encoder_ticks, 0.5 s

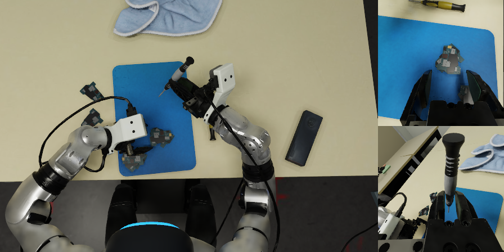R joints -48 -28 -2 -5 75 58 -7, 380 -40 167, 68 68 -28, 51 -71 -48, 14. L joints -48 53 -38 -10 -32 40 -46, 276 30 34, 13 -73 -67, -98 -21 4, 54. Camera 154 -1 855, 18 -9 -98, -2 -100 9
1504,1724,2030,1989,2897,2706,1973,14,1499,2646,1611,1934,1679,2505,1530,54

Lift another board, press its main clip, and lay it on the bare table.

1504,1724,2030,1989,2897,2706,1973,0,1493,2614,1590,1953,1702,2476,1536,55
